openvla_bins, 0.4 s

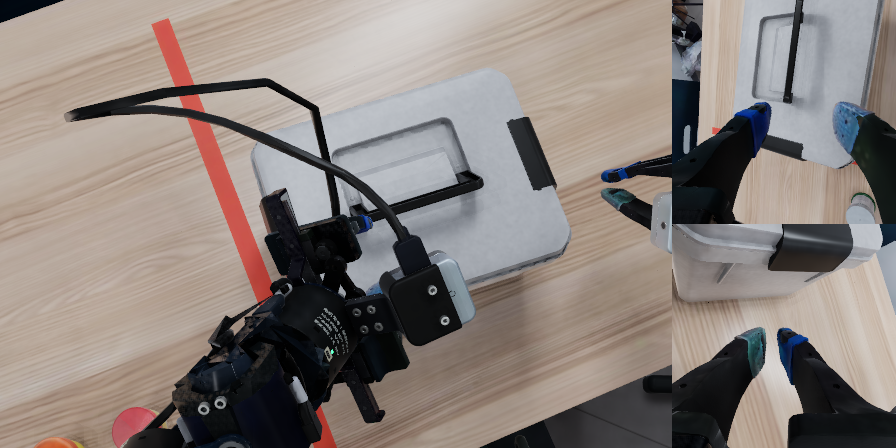R 240 -35 734, -75 -17 64, -2 -96 -28, 8. L 27 23 603, 39 -40 83, 39 89 25, 43. Camera 817, 0 -26 -96

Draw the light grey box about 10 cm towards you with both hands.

122 132 133 128 128 134 22 101 136 144 130 136 120 68
